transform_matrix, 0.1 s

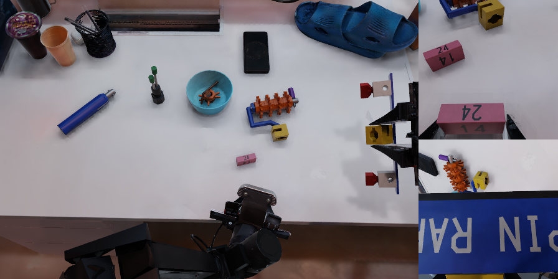R 353 -275 231, 36 53 -77, -87 -10 -48, 34. L 290 -72 24, 87 -21 -44, -24 -97 -2, 46. Camera 17 -3 843, 46 5 -89, 5 -100 -3
right matrix: 0.334 -0.870 0.362 0.353 -0.841 -0.102 0.531 -0.275 -0.425 -0.482 -0.766 0.231; gripper: 0.034
left matrix: 0.419 -0.243 0.875 0.290 -0.121 -0.970 -0.211 -0.072 0.900 -0.017 -0.436 0.024; gripper: 0.046

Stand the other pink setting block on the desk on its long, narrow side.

right matrix: 0.333 -0.871 0.362 0.353 -0.841 -0.102 0.531 -0.275 -0.425 -0.481 -0.766 0.231; gripper: 0.023
left matrix: 0.366 -0.225 0.903 0.293 -0.083 -0.974 -0.209 -0.079 0.927 0.001 -0.375 0.026; gripper: 0.035
